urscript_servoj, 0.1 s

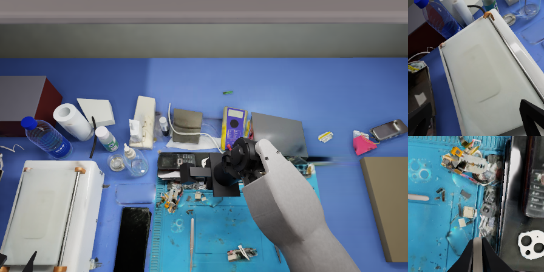R joints -20 -13 31 88 48 -25 88, 540 10 62, -3 39 -92, 99 11 1, 9. L joints -30 5 27 -134 -36 34 52, 379 391 187, 77 1 -64, -33 -84 -42, 89. Camera 357 22 743, 42 0 -91, 1 -100 0
servoj([-0.3417, -0.2266, 0.5326, 1.5387, 0.8426, -0.4373, 1.5436]) # right
rq_move(229) # right
servoj([-0.5165, 0.0885, 0.4628, -2.3436, -0.6213, 0.5871, 0.9153]) # left
rq_move(3) # left

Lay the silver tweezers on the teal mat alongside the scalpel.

servoj([-0.3465, -0.2602, 0.5826, 1.5727, 0.8346, -0.3338, 1.5817]) # right
rq_move(255) # right
